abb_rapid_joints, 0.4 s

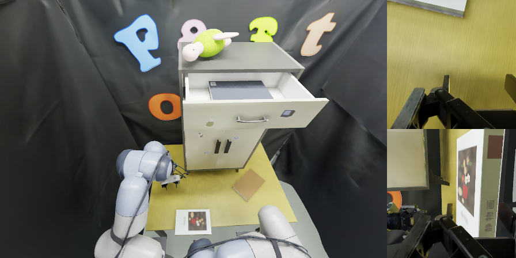R joints 102 74 13 -105 -69 90 92, 51 39 68, 97 -12 -22, -22 -1 -98, 64. L joints -15 38 3 -128 -19 145 -6, 404 205 137, -36 -7 -93, -20 98 0, 74. Camera -55 67 1309, 68 -4 -73, -6 -100 1
T_ROB_R: MoveAbsJ [102.3,74.2,12.9,-105.1,-68.6,90.4,91.8], vmax, fine, tool0;
T_ROB_R: g_MoveTo 64.1;
T_ROB_L: MoveAbsJ [-14.9,38.3,3.2,-128.3,-18.7,145.5,-6.4], vmax, fine, tool0;
T_ROB_L: g_MoveTo 74.3;

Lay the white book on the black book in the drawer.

T_ROB_R: MoveAbsJ [105.6,78.5,11.2,-100.6,-70.4,88.2,92.7], vmax, fine, tool0;
T_ROB_L: g_MoveTo 73.7;
